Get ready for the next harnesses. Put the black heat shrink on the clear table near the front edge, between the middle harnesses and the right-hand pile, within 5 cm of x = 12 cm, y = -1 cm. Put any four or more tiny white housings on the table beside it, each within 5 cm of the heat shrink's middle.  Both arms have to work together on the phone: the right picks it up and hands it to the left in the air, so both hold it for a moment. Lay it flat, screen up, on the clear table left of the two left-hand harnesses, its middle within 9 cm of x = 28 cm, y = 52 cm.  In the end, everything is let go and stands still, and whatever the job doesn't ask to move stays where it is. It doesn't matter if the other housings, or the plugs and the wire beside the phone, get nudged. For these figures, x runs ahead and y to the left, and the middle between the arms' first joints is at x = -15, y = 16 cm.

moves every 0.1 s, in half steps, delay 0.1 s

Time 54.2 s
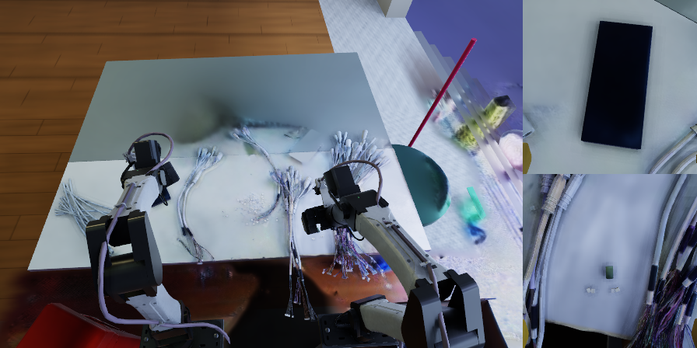C556 R544700347491594534597500525093 L413701378465581547581501559092

hold
hold
hold
hold
hold
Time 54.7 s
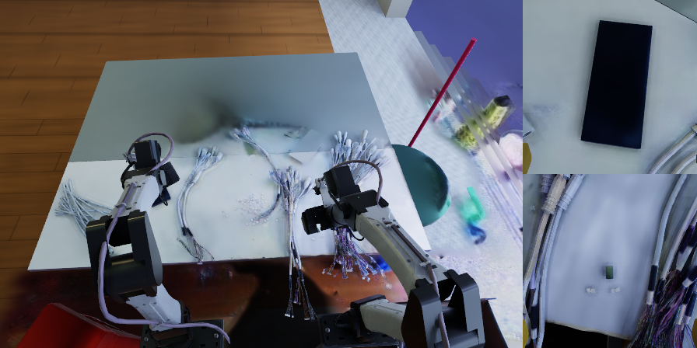C556 R544700347491594534597500525093 L413701378465581547581501559092

hold
hold
hold
hold
hold
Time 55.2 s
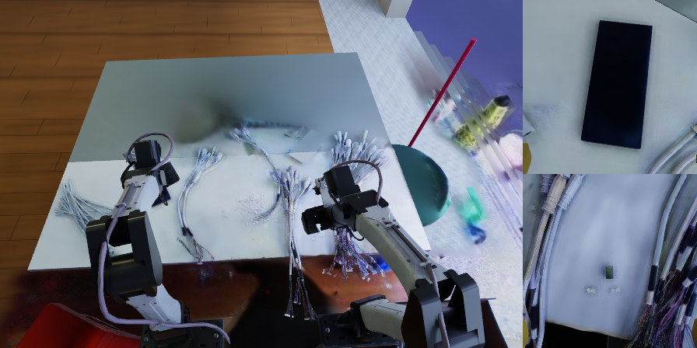C556 R544700347491594534597500525093 L413701378465581547581501559092

done
